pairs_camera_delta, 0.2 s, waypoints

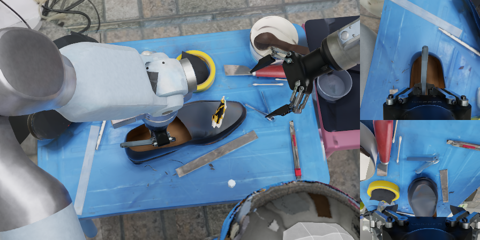R 162 -53 1179, -72 40 57, 25 91 -32, 102. L -52 43 1202, -6 34 94, -33 -89 31, 11. Camera 1202, 0 -32 -95

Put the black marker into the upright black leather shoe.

R: position x=+0 y=+0 z=+0 grip=+1 | L: position x=+0 y=-2 z=-1 grip=+15
